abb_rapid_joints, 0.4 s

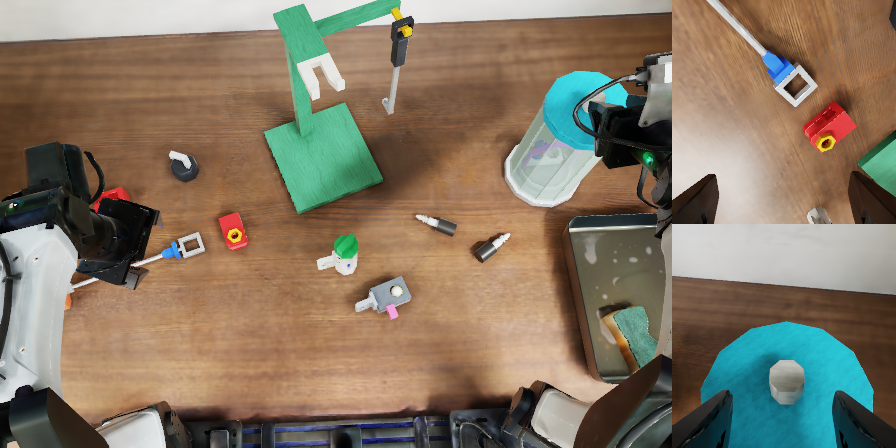R joints -30 79 61 -18 -31 -20, 394 -368 260, 86 11 -50, 13 -99 1, 50. L joints 13 79 58 -58 14 -56, 269 269 142, 23 -19 -95, 90 -33 28, 65. Camera -1 5 890, 36 0 -93, -4 -100 -1
T_ROB_R: MoveAbsJ [-29.7,78.8,60.7,-18.1,-31.1,-19.9], vmax, fine, tool0;
T_ROB_R: g_MoveTo 50.2;
T_ROB_L: MoveAbsJ [13.1,78.8,58.1,-58.2,14.0,-56.3], vmax, fine, tool0;
T_ROB_L: g_MoveTo 65.0;

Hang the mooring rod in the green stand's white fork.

T_ROB_L: MoveAbsJ [15.7,86.6,65.1,-62.2,3.9,-73.9], vmax, fine, tool0;
T_ROB_L: g_MoveTo 66.0;
